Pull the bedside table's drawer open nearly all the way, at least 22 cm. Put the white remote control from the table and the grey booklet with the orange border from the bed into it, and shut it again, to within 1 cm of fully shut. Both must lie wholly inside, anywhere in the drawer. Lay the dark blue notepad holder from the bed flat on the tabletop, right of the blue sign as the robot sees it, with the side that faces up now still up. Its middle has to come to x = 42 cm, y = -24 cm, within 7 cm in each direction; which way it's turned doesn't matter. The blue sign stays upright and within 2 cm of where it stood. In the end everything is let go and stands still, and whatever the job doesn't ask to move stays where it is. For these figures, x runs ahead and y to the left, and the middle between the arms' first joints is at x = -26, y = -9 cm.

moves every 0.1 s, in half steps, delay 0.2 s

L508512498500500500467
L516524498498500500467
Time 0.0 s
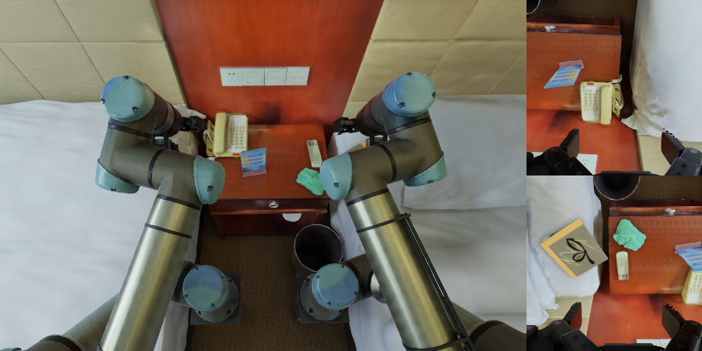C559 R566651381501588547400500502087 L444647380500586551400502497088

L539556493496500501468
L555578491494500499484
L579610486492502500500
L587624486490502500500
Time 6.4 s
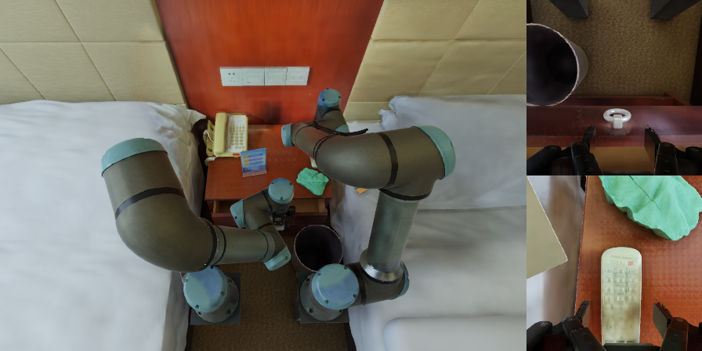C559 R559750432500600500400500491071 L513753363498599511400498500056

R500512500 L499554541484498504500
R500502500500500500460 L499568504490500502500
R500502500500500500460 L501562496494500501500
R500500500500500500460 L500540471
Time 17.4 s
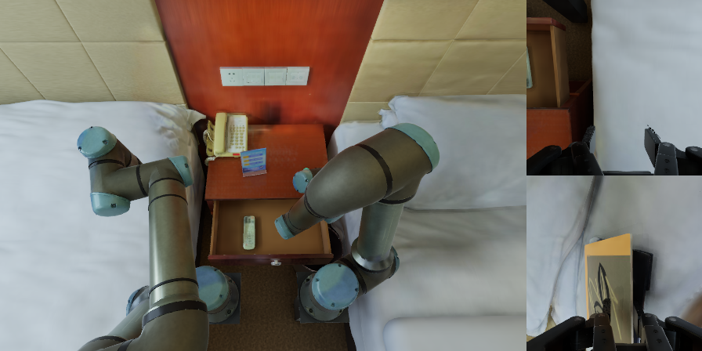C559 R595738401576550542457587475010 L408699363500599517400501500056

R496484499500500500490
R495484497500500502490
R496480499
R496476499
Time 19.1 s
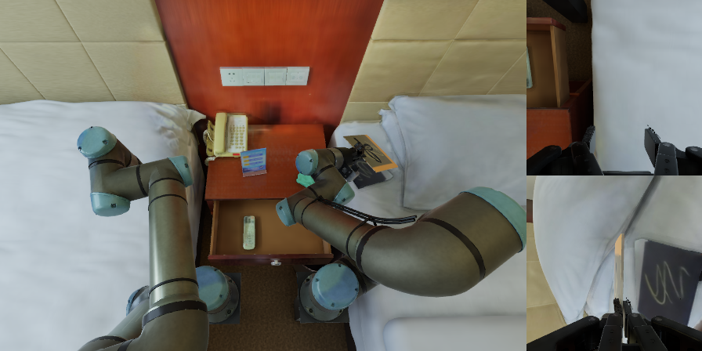C559 R594710401576550542456586475004 L408699363500599517400501500056

R432472456494522518496
R403460436493532524496
R392460423490536529496
R382462408491536531496
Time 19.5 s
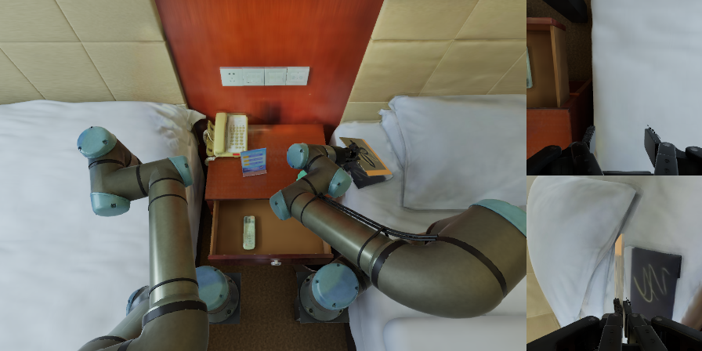C559 R583706394575559530445581479004 L408699363500599517400501500056

R385466404493534530496
R389476394494528528496
R390480390494524528496
R395488385496520528496
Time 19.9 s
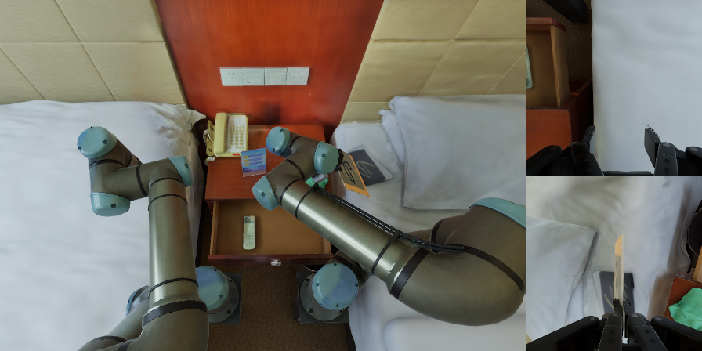C559 R562699377567573511427568489003 L408699363500599517400501500056

R397490382498518527496
R412526395497516523496
R424558411499514521496
R460606450498508511496
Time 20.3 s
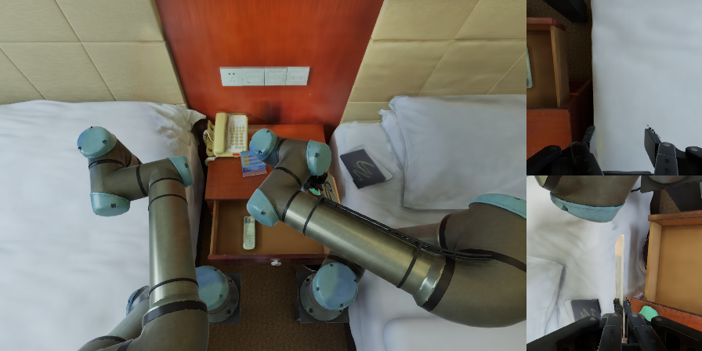C559 R543698356554584503416554497003 L408699363500599517400501500056

R482628477499502506496
R501646498
R501646498
R501628498
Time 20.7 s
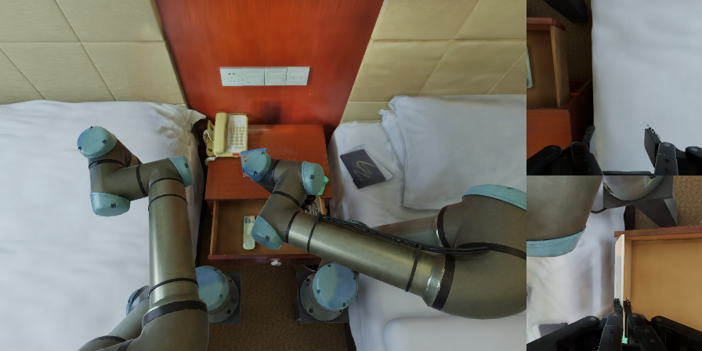C559 R538720350549587501413549499003 L408699363500599517400501500056

R501610498
R502580500
R501560498
R502540500
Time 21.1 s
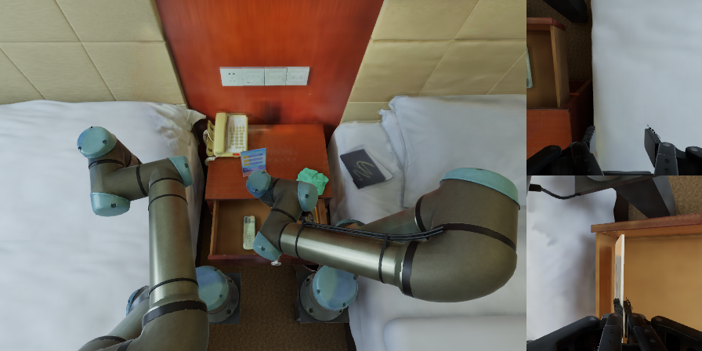C559 R538741350549587500413549499003 L408699363500599517400501500056

R501534498
R502520500
R501510498
R494508499500502498531
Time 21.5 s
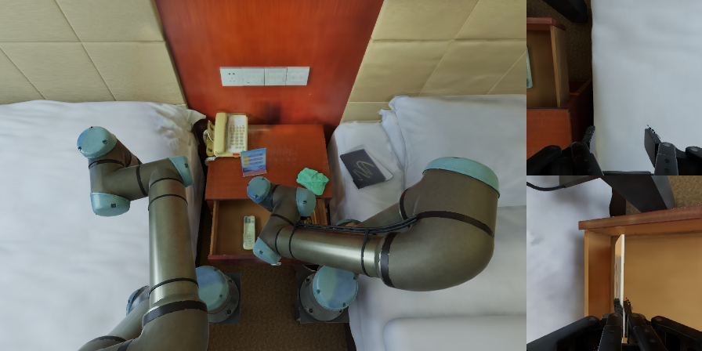C559 R538747350549587500413549499003 L408699363500599517400501500056

R485514499500500498531
R467534499500500500531
R454548498500500500519
R450564497500500500506
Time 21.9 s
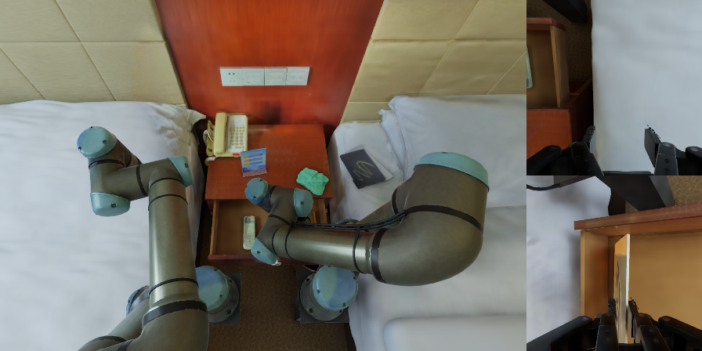C559 R536749350550587500413550499028 L408699363500599517400501500056

R452566497
R459568499
R467566498
R471566499
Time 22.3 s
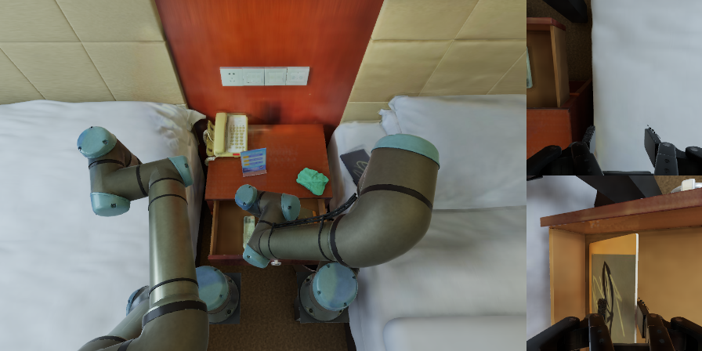C559 R527761349550587501413550499034 L408699363500599517400501500056

R471566499
R469558499
R465548498
R465526498
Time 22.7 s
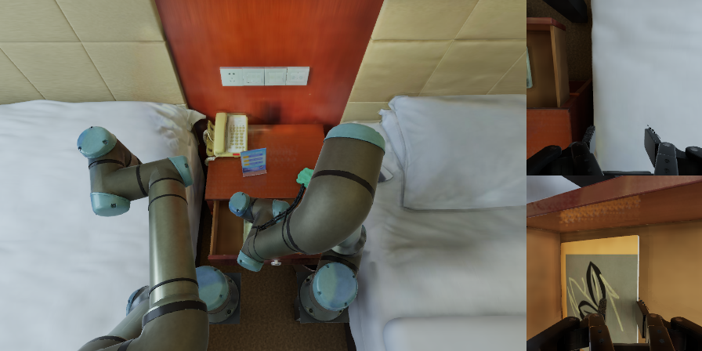C559 R521773349550587501413550499034 L408699363500599517400501500056

R467512499
R480500501
R491500498
hold
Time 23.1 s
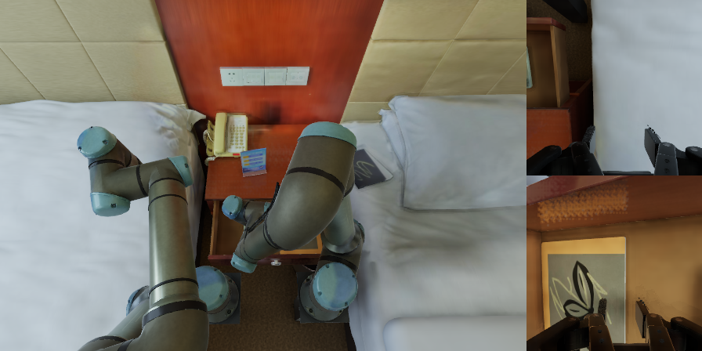C559 R515776350550587501413550499034 L408699363500599517400501500056

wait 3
R502488500
R504474499
R504438501
R506410501
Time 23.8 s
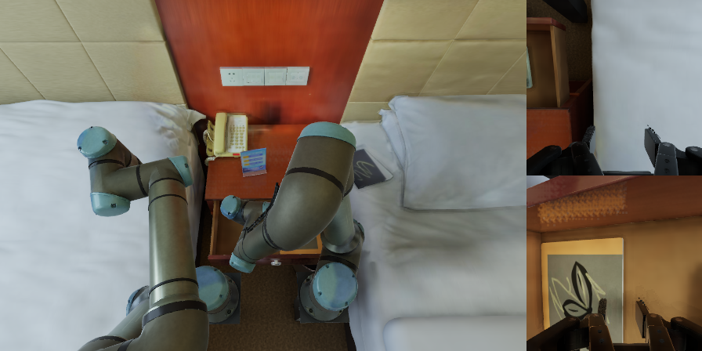C559 R516774349550587500413550499034 L408699363500599517400501500056

R513374513
R523360521
R540366556500496500540
R554384582501492498540
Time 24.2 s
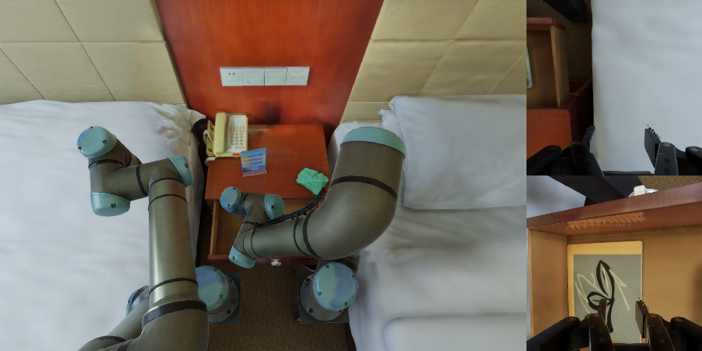C559 R518754351550587500413550499034 L408699363500599517400501500056

R569408609501490496540
R574420616501490496531
R585436620500488492519
R595444618501486487505
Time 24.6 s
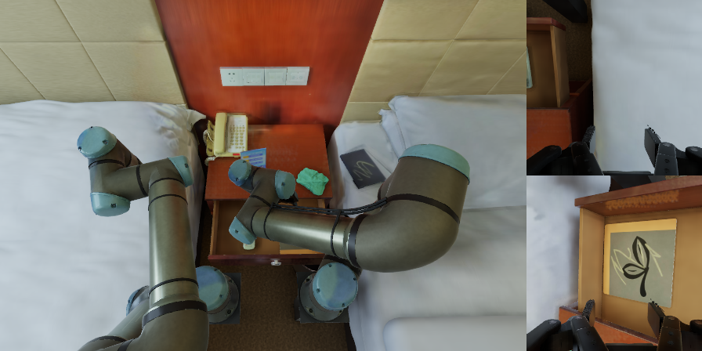C559 R529735368552586503415552495074 L408699363500599517400501500056

R608462612504486481500
R618472608505486476500
R626488600505484470500
R631494595506484466500
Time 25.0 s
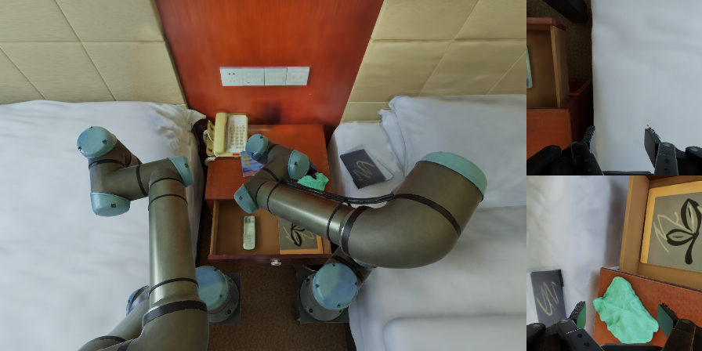C559 R548727388560580510421561489079 L408699363500599517400501500056

R634504590508484465500
R634504590508484465500
R611522579506486466500
R588540568507486468500
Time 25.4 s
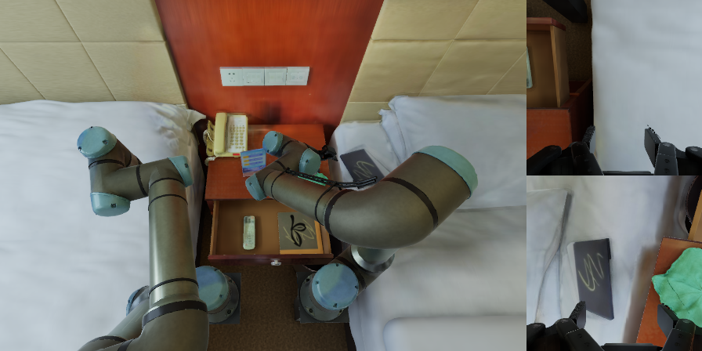C559 R572727406573565520437576485079 L408699363500599517400501500056

R551546544505490476500
R531538526503494485500
R509518510501498494500
R505510503
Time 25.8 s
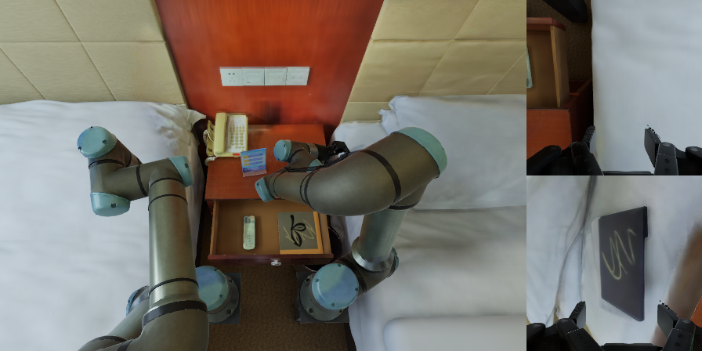C559 R583733415581551528451586484079 L408699363500599517400501500056

hold
hold
hold
R513508503
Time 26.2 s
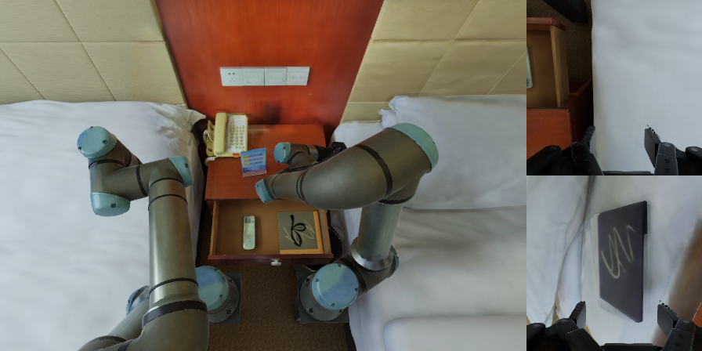C559 R584734416582551528452586484079 L408699363500599517400501500056

R525516509
R538526512
R542528515500502498500
R542526513
R536522512
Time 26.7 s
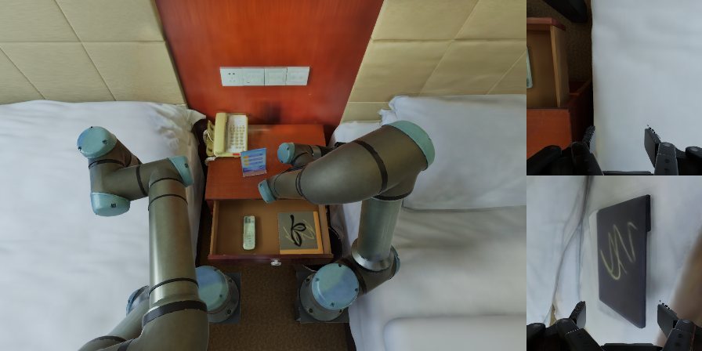C559 R589738418582550528452586484079 L408699363500599517400501500056

R529518510
R527518508
R516510507
R507506504
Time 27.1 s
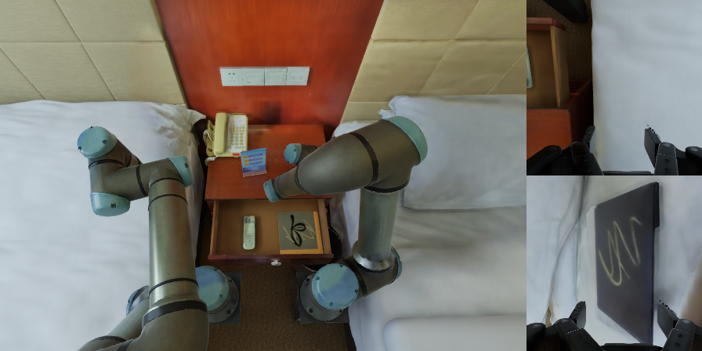C559 R595741419582550527453587484079 L408699363500599517400501500056

R499500502
hold
R498498500500500500460
R498494500500500500460
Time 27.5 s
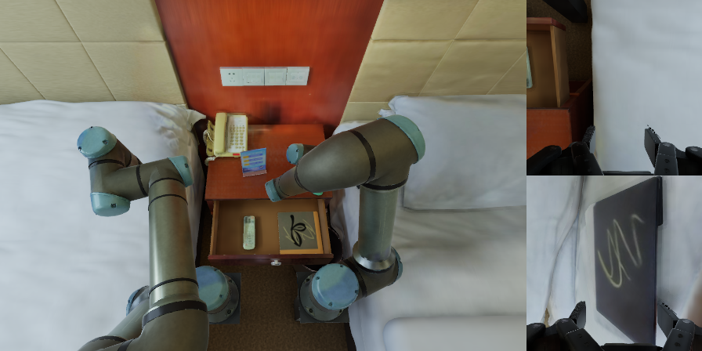C559 R596742420582550527453587484079 L408699363500599517400501500056

R496490501500500500460
R496486501500500500460
R494484499502500501460
R496484499502500501461
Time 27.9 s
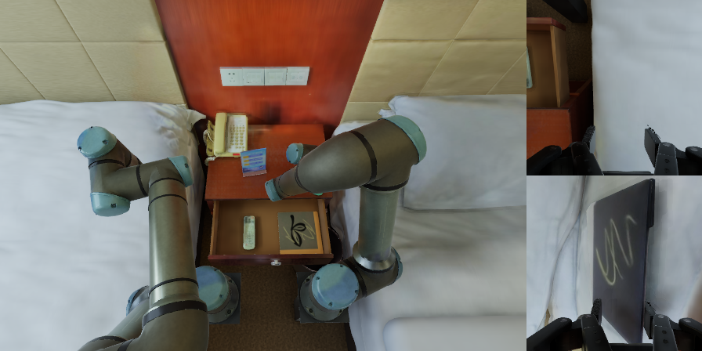C559 R596741420582550527453587484039 L408699363500599517400501500056

R494484499500500500475
R496486499500500500488
R494484499500500500488
R496486499500500500489
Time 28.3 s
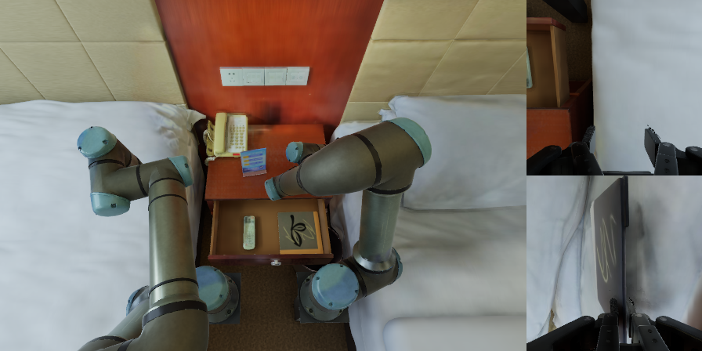C559 R595738420582550527453587484010 L408699363500599517400501500056

R495482497
R496480499
R498454500
R501434504
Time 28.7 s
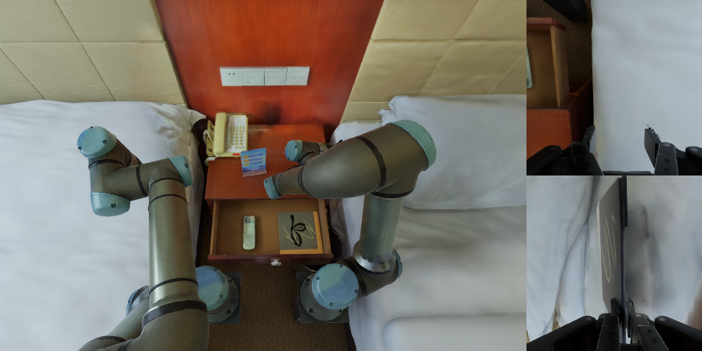C559 R594735419582550527453587484009 L408699363500599517400501500056

R501408506
R503400503500500502493
R502418501502500501494
R502444501502500501495
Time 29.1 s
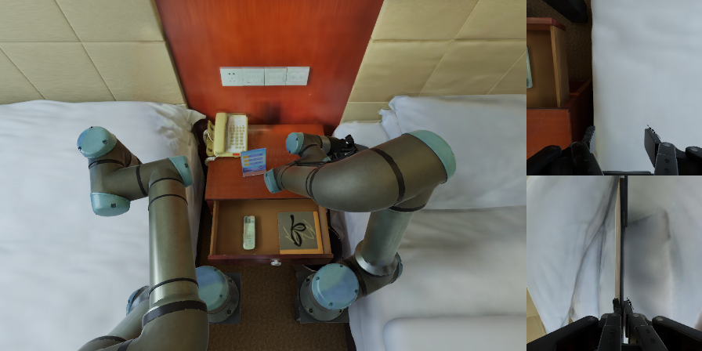C559 R595721420582550527453587484005 L408699363500599517400501500056

R500478502500500500495
R500488502
hold
hold
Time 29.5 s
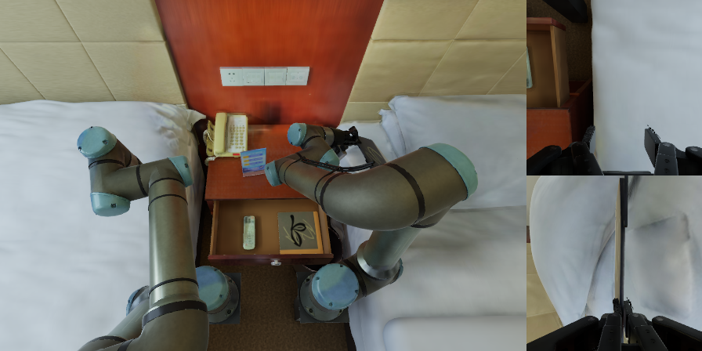C559 R595714420582550527452587484005 L408699363500599517400501500056

hold
R488500509
R477500518499502502495
R444498540497502505495
R420498555493502506495
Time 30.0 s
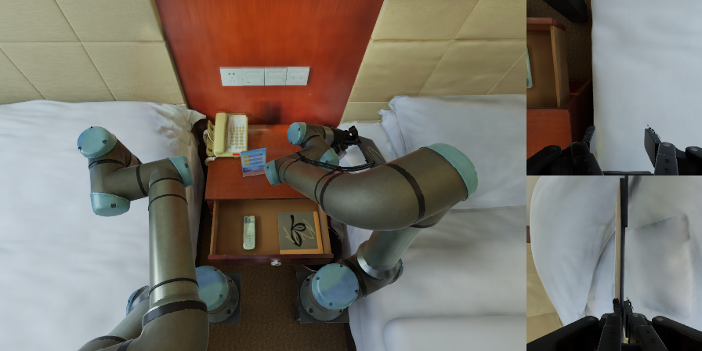C559 R593714421582551527452586484005 L408699363500599517400501500056

R391498577494502508495
R382500585492504510495
R375510589492506510495
R375520589490504511495
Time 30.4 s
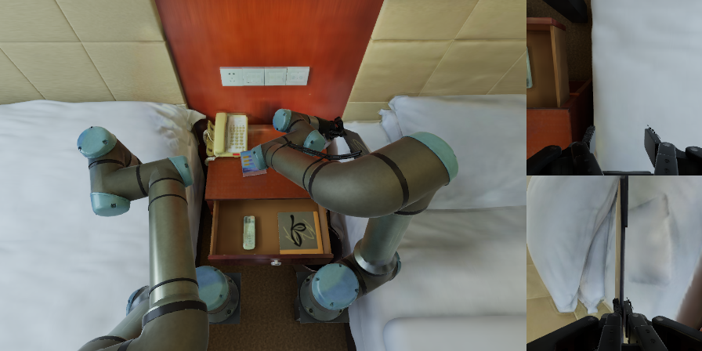C559 R576713433580555524448583482005 L408699363500599517400501500056

R376538586492504510495
R378548586492504510495
R385560580492504508495
R391564577492504508495
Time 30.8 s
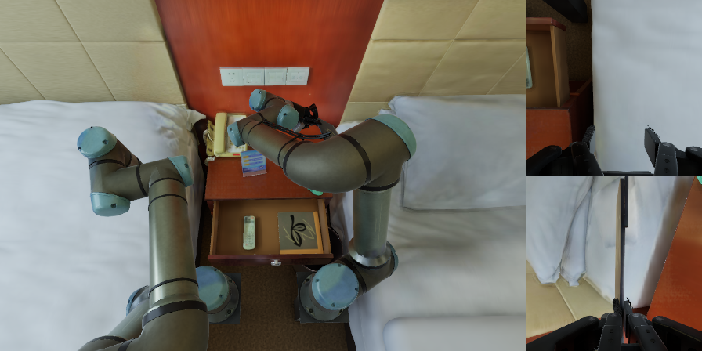C559 R554718449576562518442578479005 L408699363500599517400501500056

R415560559493502506495
R435554546495502505495
R466548522
R478546513
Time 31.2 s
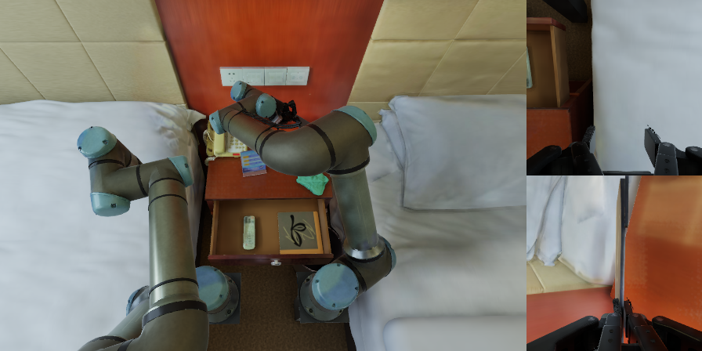C559 R538728461574566514438575477005 L408699363500599517400501500056

R493542504 L512508497
R496540501 L523516495
R500524500 L555538489498500500500
R501514498 L576554484496500501500
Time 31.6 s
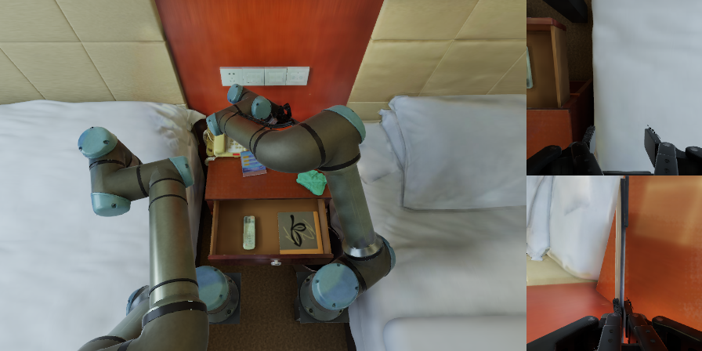C559 R535735463574566514437574477005 L410701363501599517400501500056

R493514497500500500518 L610574479492500502500
R488522494500500500518 L624584475492500500500
R477540491500500500518 L637586472492500502500
R471552488498500500508 L638582468494500501500
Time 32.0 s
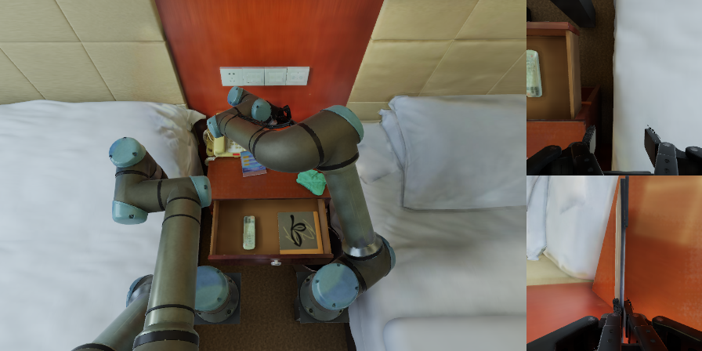C559 R534738463573566514437574477015 L427713359500599513400500500056

R462546486 L641572463495500503500
R459532485 L642568457495500503500
R462512488 L645556452496500507500
R469506489 L646550448496500507500
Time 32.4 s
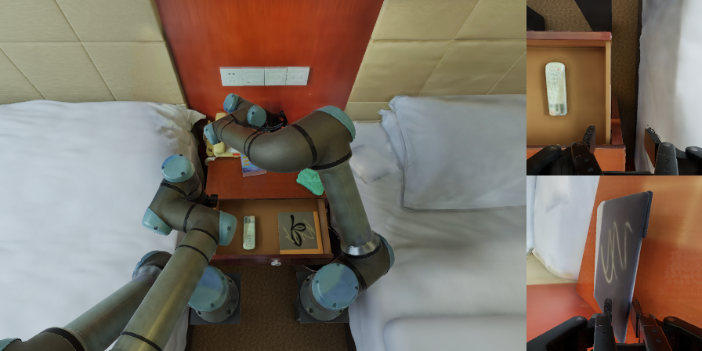C559 R528745460573567513437574477023 L453727353499600509400499500056

R482486494 L649542443496500509500
R491474496 L648540441496498509500
R503436497 L642540432498500509500
R509408496 L637544425500500508500
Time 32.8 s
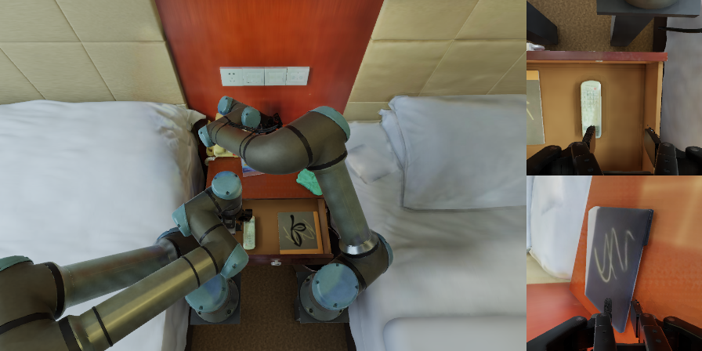C559 R525744459574566513437574476023 L480735343493600506400493500056

R544388479500502508540 L618550407504500507500
R578386463497502513540 L604554398504500507500
R609394446496502517540 L579558397505500505500
R614402443496500517540 L568560402505502505500
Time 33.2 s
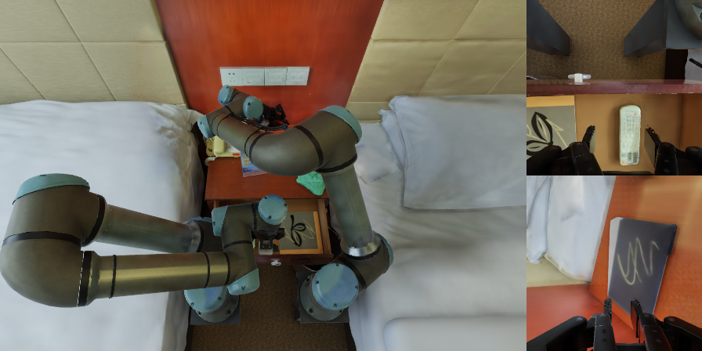C559 R532727456571569512434571476037 L503743327489599507401489499056

R618410442496502519537 L542568433505500503500
R618408442494502520524 L525574459
R603418449496502517511 L508580490
R590428456497500515500 L503582495
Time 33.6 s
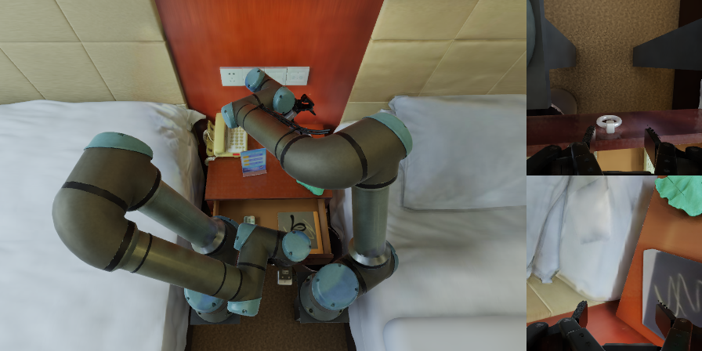C559 R552710445562578509426563475086 L512755314487599510401487499056

R561454469498500511500 L499568502
R543468480497502507500 L496552501
R516488490 L498524500
R507492496 L498510500
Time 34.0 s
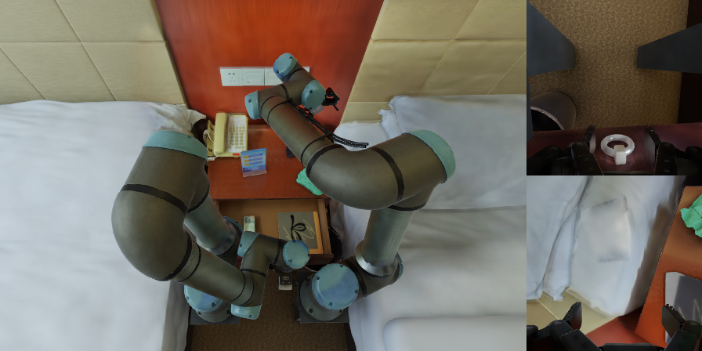C559 R565700439557582508422556474087 L513768313487599510401487499056

hold
hold
hold
hold
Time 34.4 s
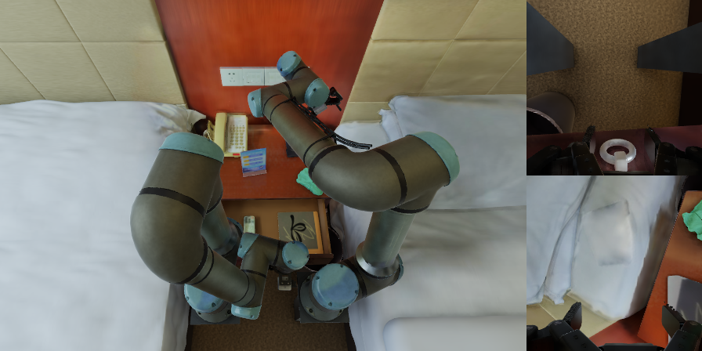C559 R566699438556582507421556474087 L512769313486599510401486499056

L502500508
L502500516
L500500529
L500500537
L500500553504500501500
L499502568508502500500
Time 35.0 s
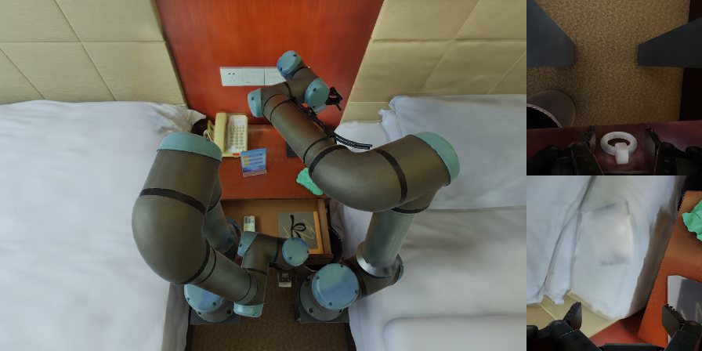C559 R566699438556582507421556474087 L512769317487599510401487499056

L500500586512502499500
L500500597512502497500
L500500605512500497500
L500502605510502498500
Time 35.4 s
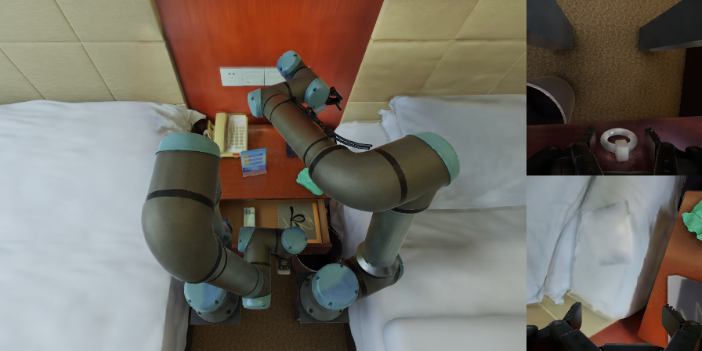C559 R566699438556582507421556474087 L512769332487598516401487500056

L499502603510502500500
L499500603510502500500
L499500603512500499500
L500500605512500497500
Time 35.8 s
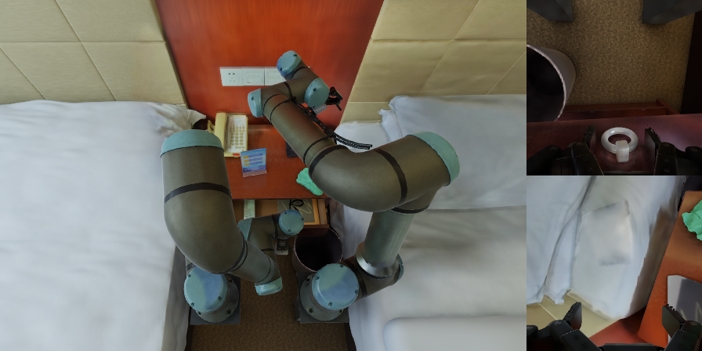C559 R566699438556582507421556474087 L512769350488597522401488500056

L498500597512502497500
L499500591510502498500
L499500568508502500500
L500500551
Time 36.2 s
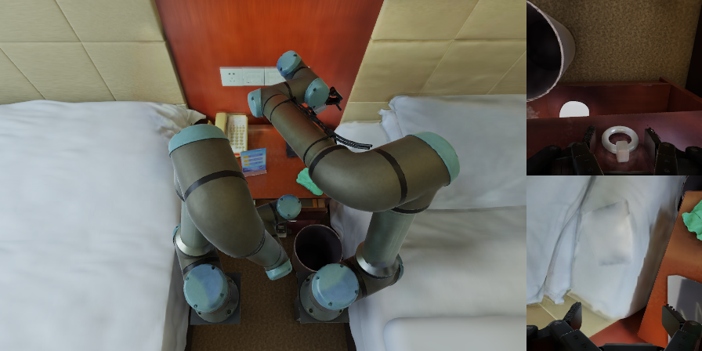C559 R566699438556582507421556474087 L512769368490595529401490500056

L499500531
L500500527
L501502520
L500502518
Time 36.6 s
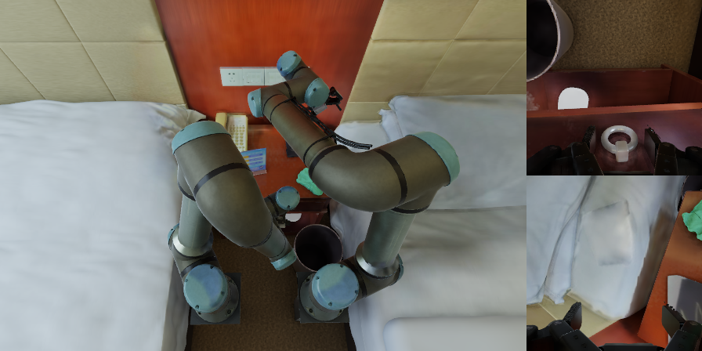C559 R566699438556582507421556474087 L512769375490595531401489500056

L500502510
hold
L501496485
L500490473
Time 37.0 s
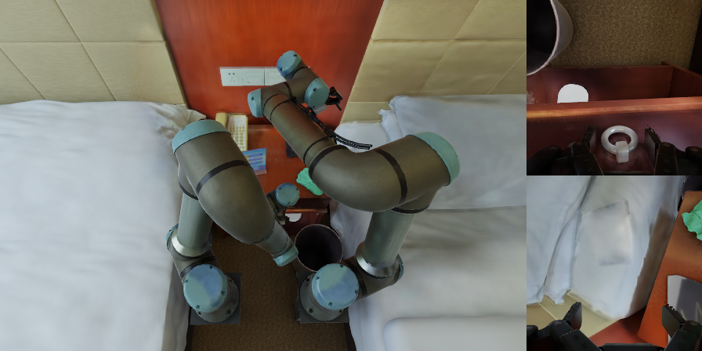C559 R566699438556582507421556474087 L512769378490595531401489500056

L492458455500500500532
L485432446500500500532
L479402454500500500531
L476396467500500500518
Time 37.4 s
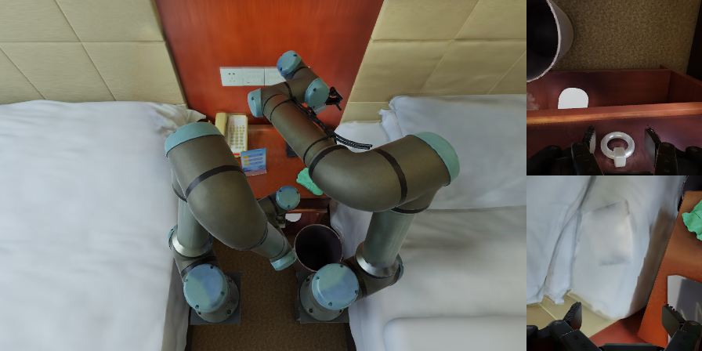C559 R566699438556582507421556474087 L511763371490595530401489500069

L478416485502500500505
L488444491
L495478497
L498490499
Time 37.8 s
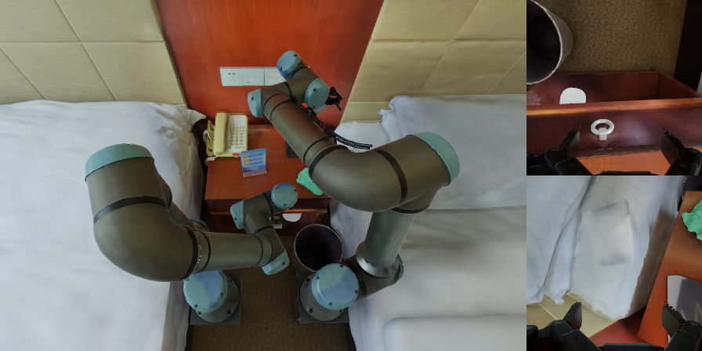C559 R566699438556582507421556474087 L507748367490595531401489500088

hold
hold
hold
hold
